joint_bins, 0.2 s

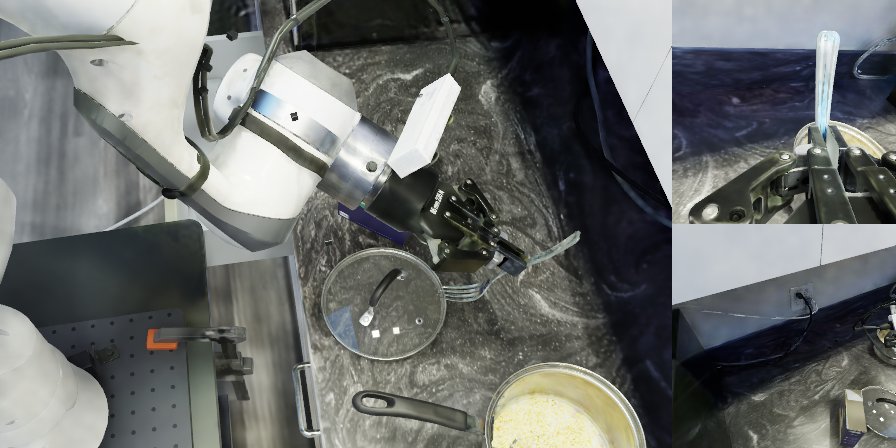R joints -14 -1 33 -150 -111 125 -48, 538 20 241, 77 -53 -35, -47 -85 25, 9. Camera 286 -337 943, 9 52 -85, 98 -18 0

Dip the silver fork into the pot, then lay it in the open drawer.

138 109 130 117 128 159 104 1
